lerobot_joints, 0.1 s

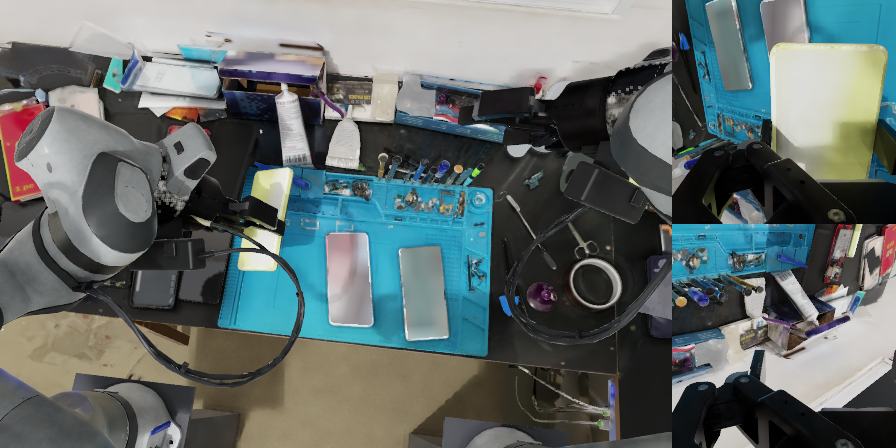R joints 27 -36 -24 -151 35 129 -16, 415 -168 344, 20 66 -72, -11 75 66, 88. L joints -22 -27 4 -168 -54 140 29, 307 108 166, 1 -58 -81, 4 81 -58, 72. Camera 81 -28 961, 30 3 -95, 11 -99 0
{"right_j1.pos": 26.6, "right_j2.pos": -36.4, "right_j3.pos": -24.0, "right_j4.pos": -150.9, "right_j5.pos": 34.5, "right_j6.pos": 129.2, "right_j7.pos": -15.6, "right_grip.pos": 100, "left_j1.pos": -22.1, "left_j2.pos": -27.2, "left_j3.pos": 4.0, "left_j4.pos": -168.2, "left_j5.pos": -54.4, "left_j6.pos": 140.0, "left_j7.pos": 28.6, "left_grip.pos": 82}

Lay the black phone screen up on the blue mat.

{"right_j1.pos": 39.1, "right_j2.pos": -29.3, "right_j3.pos": -34.0, "right_j4.pos": -149.9, "right_j5.pos": 52.8, "right_j6.pos": 127.9, "right_j7.pos": -28.5, "right_grip.pos": 100, "left_j1.pos": -22.4, "left_j2.pos": -27.1, "left_j3.pos": 15.5, "left_j4.pos": -166.3, "left_j5.pos": -62.9, "left_j6.pos": 129.2, "left_j7.pos": 41.2, "left_grip.pos": 60}
